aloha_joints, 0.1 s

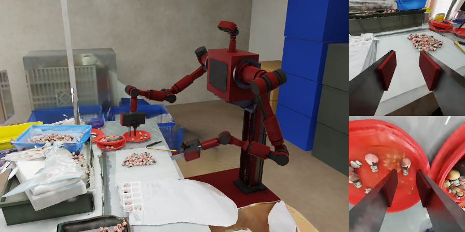R joints 150 -95 -99 -47 5 102 -89, 602 -205 45, 10 1 -100, 98 16 10, 29. L joints -72 -76 123 -128 11 39 -13, 480 276 96, 82 -41 -39, -45 -89 -1, 35. Camera 989 1676 868, -32 -88 -34, -94 34 0
[-1.249, -1.328, 2.139, -2.242, 0.200, 0.688, -0.222, 0.38, 2.627, -1.664, -1.719, -0.818, 0.080, 1.773, -1.551, 0.32]

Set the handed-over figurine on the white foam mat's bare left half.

[-1.249, -1.328, 2.139, -2.242, 0.200, 0.688, -0.222, 0.36, 2.617, -1.664, -1.716, -0.804, 0.073, 1.749, -1.525, 0.22]
